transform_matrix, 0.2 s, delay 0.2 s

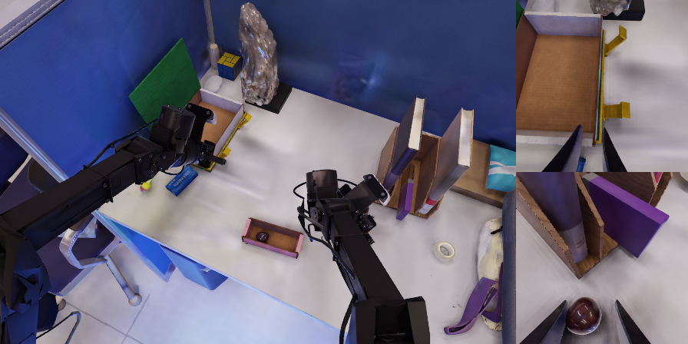R 551 -244 15, 50 -61 -61, -76 -65 2, 45. L 586 163 88, 68 -12 -72, -17 -99 0, 21. Camera 166 -77 747, 50 13 -86, 24 -97 0
right matrix: 0.407 -0.763 0.502 0.551 -0.458 -0.646 -0.611 -0.244 0.790 0.019 -0.612 0.015; gripper: 0.045
left matrix: 0.715 -0.169 0.679 0.586 -0.119 -0.986 -0.120 0.163 0.689 0.005 -0.724 0.088; gripper: 0.021

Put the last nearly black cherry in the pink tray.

right matrix: 0.411 -0.754 0.513 0.554 -0.463 -0.657 -0.595 -0.241 0.785 0.007 -0.619 0.015
left gripper: 0.022
